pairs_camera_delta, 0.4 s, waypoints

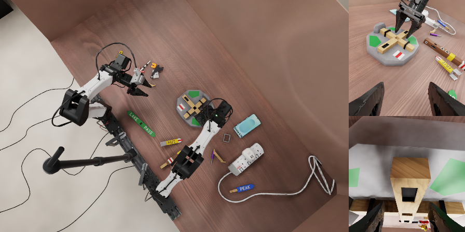R 136 -20 1374, -32 -24 91, -75 66 -9, 46. L -132 -126 1284, 85 42 31, -29 87 -39, 50. Camera 1406, 0 -15 -99

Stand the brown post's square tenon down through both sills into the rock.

R: position x=+16 y=+0 z=-42 rotation rx=+2.0 ry=+1.8 rz=+0.1 | L: position x=+0 y=+0 z=+0 rotation rx=-0.1 ry=+0.1 rz=+0.0 grip=+1
